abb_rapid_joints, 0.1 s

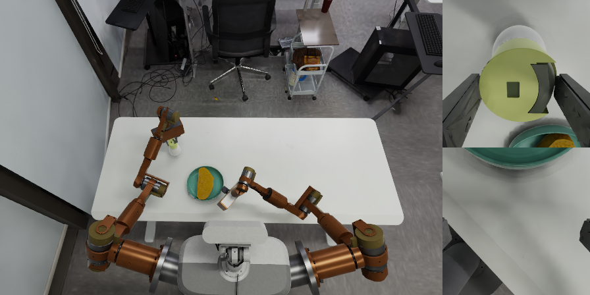R joints 148 -101 -126 -92 31 111 20, 321 23 102, 18 21 -96, 77 -64 0, 84. L joints 24 93 -87 -60 -13 116 -52, 621 333 131, 0 0 -100, 46 -89 -1, 43. Camera -120 17 1411, 49 3 -87, 2 -100 -2
T_ROB_R: MoveAbsJ [148.1,-100.7,-126.4,-92.1,31.1,110.9,20.4], vmax, fine, tool0;
T_ROB_R: g_MoveTo 83.6;
T_ROB_L: MoveAbsJ [23.7,93.4,-86.7,-59.9,-13.0,116.4,-52.1], vmax, fine, tool0;
T_ROB_L: g_MoveTo 42.7;

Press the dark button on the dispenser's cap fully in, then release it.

T_ROB_L: MoveAbsJ [25.0,93.6,-86.7,-62.8,-12.9,117.8,-52.6], vmax, fine, tool0;
T_ROB_L: g_MoveTo 37.8;
